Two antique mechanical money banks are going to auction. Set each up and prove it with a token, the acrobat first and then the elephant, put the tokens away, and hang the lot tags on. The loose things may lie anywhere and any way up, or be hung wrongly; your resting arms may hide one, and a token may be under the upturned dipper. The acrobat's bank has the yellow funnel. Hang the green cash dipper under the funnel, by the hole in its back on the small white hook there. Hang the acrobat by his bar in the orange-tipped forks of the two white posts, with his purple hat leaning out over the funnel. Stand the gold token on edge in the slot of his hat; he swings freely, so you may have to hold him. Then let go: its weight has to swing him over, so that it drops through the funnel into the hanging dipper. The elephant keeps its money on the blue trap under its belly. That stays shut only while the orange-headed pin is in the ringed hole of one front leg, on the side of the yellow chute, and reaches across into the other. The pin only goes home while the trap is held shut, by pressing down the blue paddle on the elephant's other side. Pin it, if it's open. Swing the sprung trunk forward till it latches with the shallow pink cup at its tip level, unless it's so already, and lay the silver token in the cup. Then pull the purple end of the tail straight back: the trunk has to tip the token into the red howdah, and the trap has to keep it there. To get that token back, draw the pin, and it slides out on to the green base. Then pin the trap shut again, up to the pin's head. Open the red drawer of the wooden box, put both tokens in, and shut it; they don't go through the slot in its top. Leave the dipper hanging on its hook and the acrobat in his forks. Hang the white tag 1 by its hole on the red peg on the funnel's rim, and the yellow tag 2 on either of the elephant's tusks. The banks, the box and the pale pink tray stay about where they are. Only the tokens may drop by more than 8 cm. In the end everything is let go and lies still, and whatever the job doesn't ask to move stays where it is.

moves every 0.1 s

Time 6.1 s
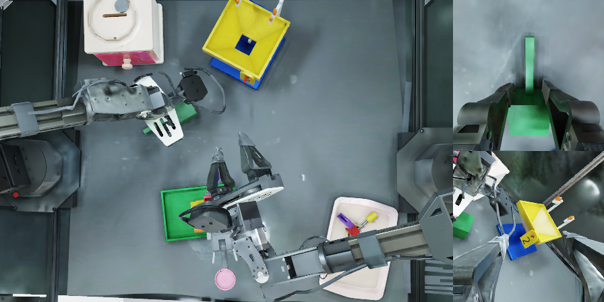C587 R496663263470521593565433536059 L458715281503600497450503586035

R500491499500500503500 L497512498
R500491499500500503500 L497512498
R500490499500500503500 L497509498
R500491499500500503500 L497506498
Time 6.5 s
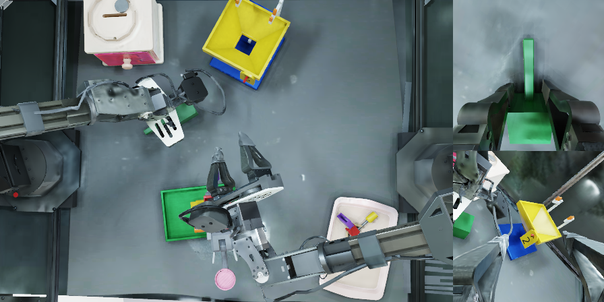C587 R496663263470521593565433536059 L458717281503600497450503586035

R500490499500500503500 L498504498
R500490499500500503500 L497503498
R500490499500500503500 L497503498
R500491498500500503500 L497503498
R500491499500500503500 L498503498
R499492498500499503500 L498503498
R499492499500500503500 L498503498
R499492499500500503500 L498502499
R500492499499500503500 L498502499
R500492499499500503500 L498502499
R500493499 L498502499
R500493499 L499502499
R500492499 L499502499
R500492499 L499502499
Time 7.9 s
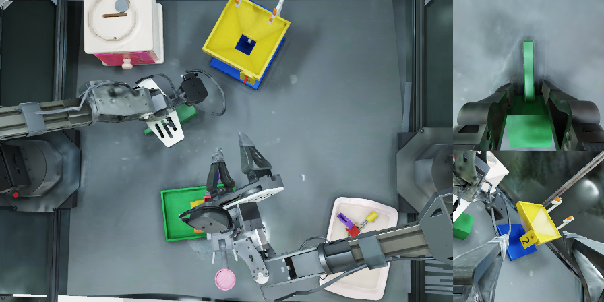C587 R496662263470520593566434536059 L458718281502600497450503586035

R500493499
R500493499
R500493499
R500494499
R500495500
hold
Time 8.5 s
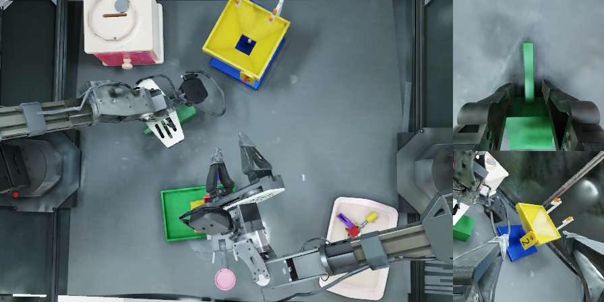C587 R496660263470520593567435536059 L458718281501600497450503586035

hold
hold
hold
L500499500499500500465
L500499500499500500465
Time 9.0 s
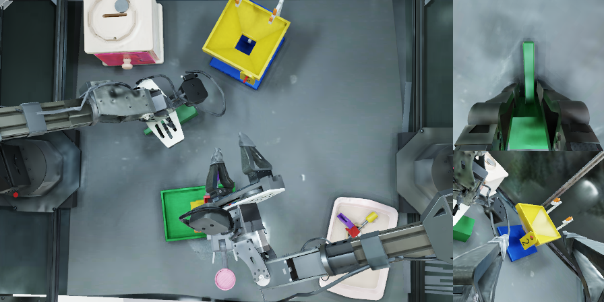C587 R496660263470520593567435536059 L458718280501600497450503586016

L499500500500500500478
L500500501500500500489
L500499501500500500489
L500499501500500500489
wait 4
R511494495505496494478 L501485500
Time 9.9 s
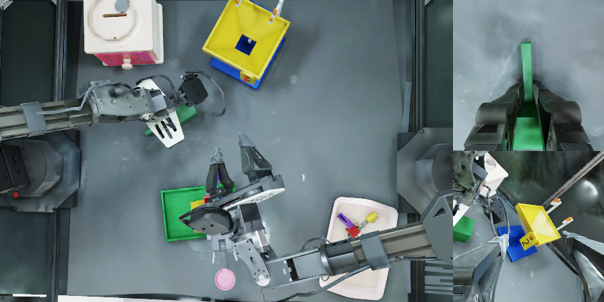C587 R496660263470520593567435536059 L458718280501600497449503586011

R522489490509493488478 L502471501499500499490
R528486485512491483488 L512460499495498492490
R528487484513491482500 L521457497491496486490
R525490485513491482500 L526460498488493483490
